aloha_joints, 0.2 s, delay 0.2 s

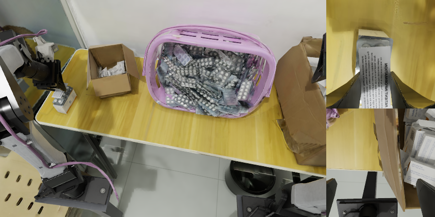R joints -12 85 110 -87 -4 -9, 276 -359 313, 47 -2 -88, -3 -100 0, 87. L joints 33 97 69 -40 22 25, 325 462 94, 50 -12 -86, 2 -99 15, 30. Camera -121 17 716, 54 7 -84, 12 -99 0
[0.574, 1.689, 1.201, -0.695, 0.376, 0.435, 0.35, -0.201, 1.490, 1.920, -1.513, -0.076, -0.154, 1.00]

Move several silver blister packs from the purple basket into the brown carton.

[0.578, 1.692, 1.202, -0.693, 0.373, 0.430, 0.51, -0.201, 1.490, 1.920, -1.513, -0.076, -0.154, 1.00]
